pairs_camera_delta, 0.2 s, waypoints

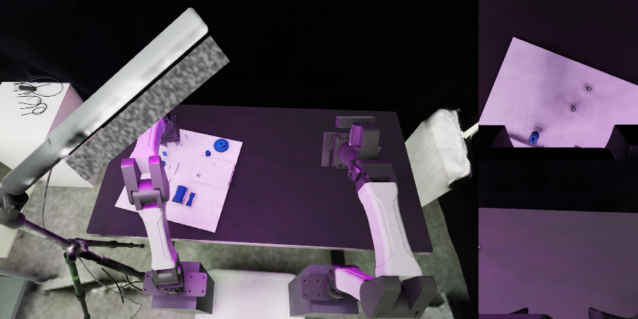R 295 -8 873, 2 -33 94, 100 0 -2, 73. L -257 -56 1096, -4 14 99, 99 -11 6, 36. Camera 998, -2 -50 -87

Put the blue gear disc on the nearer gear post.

L: position x=+45 y=-10 z=+4 rotation rx=+1.6 ry=+3.1 rz=+4.5 grip=+4
